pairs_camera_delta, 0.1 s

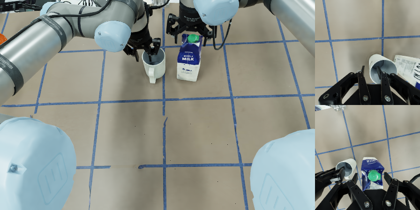R 105 -198 751, 7 41 91, 98 13 -14, 87. L -49 -169 846, 10 41 90, 99 1 -12, 44. Camera 782, -7 -41 -91

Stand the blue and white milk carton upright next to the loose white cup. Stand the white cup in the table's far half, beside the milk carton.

R: position x=-5 y=-31 z=-64 rotation rx=+0.3 ry=-0.1 rz=+0.0 grip=+1 | L: position x=-5 y=-26 z=-55 rotation rx=+0.1 ry=+0.0 rz=+0.0 grip=+31
